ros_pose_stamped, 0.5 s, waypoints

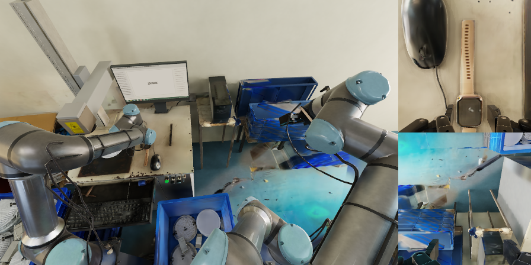R 370 -448 431, 48 0 -88, 1 100 0, 87. L 605 262 32, -1 0 -100, -2 100 0, 50. Camera -69 -67 928, 65 -2 -76, -5 -100 -2
right_pose: {position: {x: 0.3701, y: -0.4476, z: 0.4310}, orientation: {x: 0.004, y: 0.969, z: -0.001, w: 0.246}}
right_gripper: {position: 0.0873}
left_pose: {position: {x: 0.6049, y: 0.2619, z: 0.0323}, orientation: {x: 0.008, y: -1.000, z: 0.000, w: 0.004}}
left_gripper: {position: 0.0496}

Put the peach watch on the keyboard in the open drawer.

left_pose: {position: {x: 0.5990, y: 0.2616, z: 0.0267}, orientation: {x: 0.009, y: -1.000, z: 0.000, w: 0.003}}
left_gripper: {position: 0.0491}
